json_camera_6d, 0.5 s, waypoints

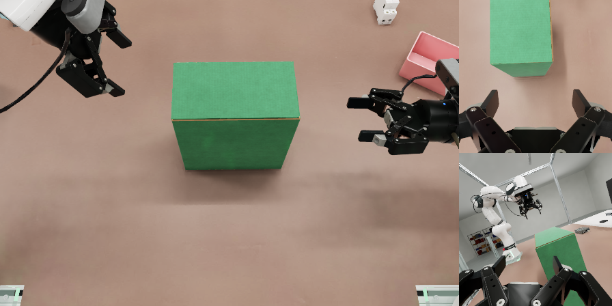R 216 -60 649, -100 -3 -1, 1 -70 71, 88. L -165 -130 582, 43 36 83, -2 92 -39, 88. Camera 834, 1 -40 -92
{"right": {"position": [0.216, -0.060, 0.649], "rotation": [0.027, -0.713, -0.701, 0.012, -0.701, 0.713], "gripper": 0.088}, "left": {"position": [-0.165, -0.130, 0.582], "rotation": [0.901, -0.155, -0.404, -0.017, 0.920, -0.391], "gripper": 0.088}}

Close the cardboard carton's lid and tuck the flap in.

{"right": {"position": [0.215, -0.059, 0.653], "rotation": [0.015, -0.712, -0.702, 0.012, -0.702, 0.712], "gripper": 0.088}, "left": {"position": [-0.185, -0.131, 0.560], "rotation": [0.889, -0.155, -0.431, -0.028, 0.921, -0.388], "gripper": 0.088}}
